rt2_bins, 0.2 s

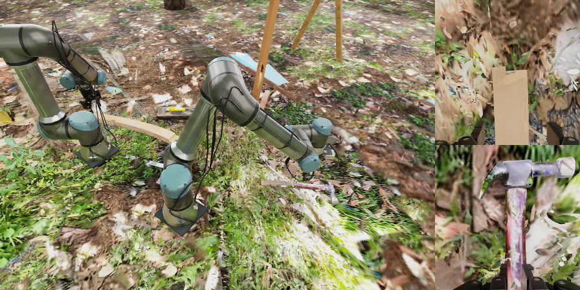R 496 -646 79, 0 0 -100, -86 -51 0, 19. L 211 617 94, 6 -4 -100, 95 31 4, 71. Camera -418 -825 1040, 59 45 -67, 61 -79 0

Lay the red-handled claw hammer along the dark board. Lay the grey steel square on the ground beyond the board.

0 128 128 128 128 128 128 198 128 128 128 128 128 128 47
